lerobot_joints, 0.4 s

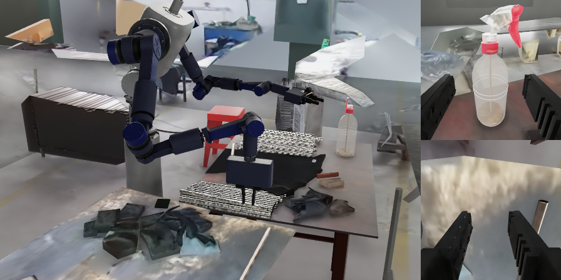R joints -52 40 85 -104 52 104 -68, 502 -529 108, 0 0 -100, 99 -14 0, 25. L joints 37 73 -57 -81 -19 10 -7, 755 303 237, 89 -44 -13, -45 -89 -1, 49. Base. Camera 618 -1970 850, -16 93 -34, 99 17 0
{"right_j1.pos": -52.2, "right_j2.pos": 40.0, "right_j3.pos": 85.3, "right_j4.pos": -104.2, "right_j5.pos": 52.2, "right_j6.pos": 104.4, "right_j7.pos": -68.0, "right_grip.pos": 31, "left_j1.pos": 37.5, "left_j2.pos": 72.8, "left_j3.pos": -56.9, "left_j4.pos": -80.5, "left_j5.pos": -19.1, "left_j6.pos": 10.0, "left_j7.pos": -7.1, "left_grip.pos": 59, "forward.pos": 0.0, "left.pos": 0.0, "turn_left.pos": 0.0}

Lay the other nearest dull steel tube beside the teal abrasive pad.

{"right_j1.pos": -48.3, "right_j2.pos": 50.0, "right_j3.pos": 76.4, "right_j4.pos": -110.5, "right_j5.pos": 44.5, "right_j6.pos": 109.2, "right_j7.pos": -59.8, "right_grip.pos": 30, "left_j1.pos": 37.5, "left_j2.pos": 72.8, "left_j3.pos": -56.9, "left_j4.pos": -80.5, "left_j5.pos": -19.1, "left_j6.pos": 10.0, "left_j7.pos": -7.1, "left_grip.pos": 60, "forward.pos": 0.0, "left.pos": 0.0, "turn_left.pos": 0.0}
